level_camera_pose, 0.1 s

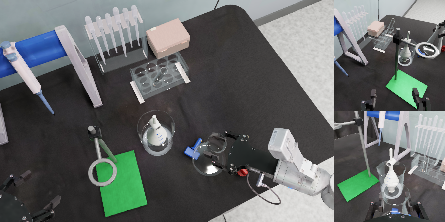R 106 605 172, -87 27 42, 44 1 90, 39. L -239 540 68, 51 50 70, 81 0 -59, 70. Camera 765, 0 92 39, 100 0 0
R527651293413527542544501590039 L440635267551550570581500441070

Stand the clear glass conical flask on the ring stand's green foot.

R513651284410526535536500593000
